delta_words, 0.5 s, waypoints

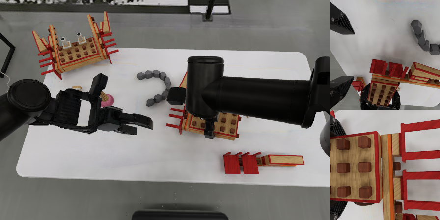R 179 675 229, 28 96 -8, 26 0 96, 95. L -67 621 194, 72 70 0, 70 -72 0, 82. Camera 740, 0 92 39, 100 0 0

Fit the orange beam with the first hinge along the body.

R left 1 down 5 near 2 tipright 1 close 41 L right 0 close 1
